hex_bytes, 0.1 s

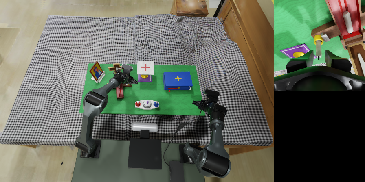R 423 889 387, 17 85 50, -95 0 32, 29. L -44 994 626, 17 87 46, -93 -1 36, 26. Camera 1347, 1 88 47, 100 -2 0

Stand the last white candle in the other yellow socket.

800800800800800800A8F7F380D7D4800800800B17
